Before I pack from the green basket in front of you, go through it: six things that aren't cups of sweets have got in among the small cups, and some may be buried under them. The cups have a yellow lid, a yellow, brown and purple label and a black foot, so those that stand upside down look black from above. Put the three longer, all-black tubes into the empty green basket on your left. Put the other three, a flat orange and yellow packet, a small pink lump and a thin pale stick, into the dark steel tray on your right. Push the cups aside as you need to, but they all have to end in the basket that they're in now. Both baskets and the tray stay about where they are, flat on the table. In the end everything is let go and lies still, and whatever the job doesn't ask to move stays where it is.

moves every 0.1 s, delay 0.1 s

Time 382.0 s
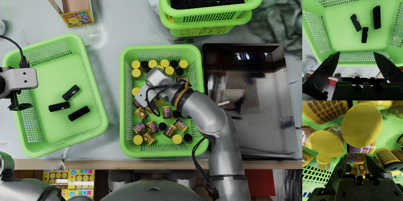C577 R516676301519597517434500575046e537612263 L415644288511599511524508403081e429597241

R500501499499500500495
R501493499500500500506
R501485497
R501471496
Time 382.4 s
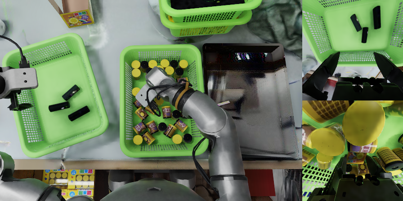C577 R517675301519597516434500575046e538611264 L415644288511599511524508403081e429597241

R498461495
R501460496499499501500
R506462497
R503475499
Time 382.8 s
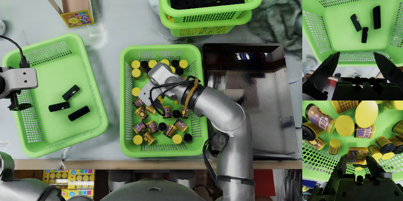C577 R520664300522596517434501575046e543604265 L415644288511599511524508403081e429597241

R498487499
R493495499
R494494500
R494494501
